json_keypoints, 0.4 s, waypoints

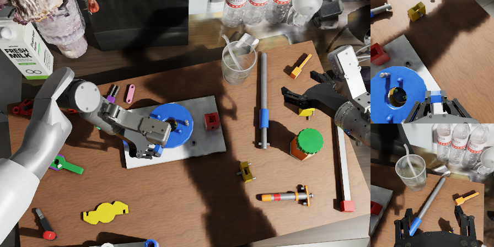R 469 -313 226, 78 25 -58, 29 -96 -3, 72. L 419 27 133, -32 -50 -80, -84 54 0, 17. Camera 169 19 1042, 31 -7 -95, -23 -97 0
{"right": {"points": [376.2, -343.5, 295.2, 455.9, -269.2, 227.0, 482.8, -357.6, 224.7]}, "left": {"points": [457.8, 87.4, 229.5, 403.3, 37.1, 133.3, 434.4, 17.1, 133.3]}}

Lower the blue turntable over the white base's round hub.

{"left": {"points": [458.6, 86.1, 215.6, 410.3, 32.1, 119.4, 428.5, 20.1, 119.4]}}
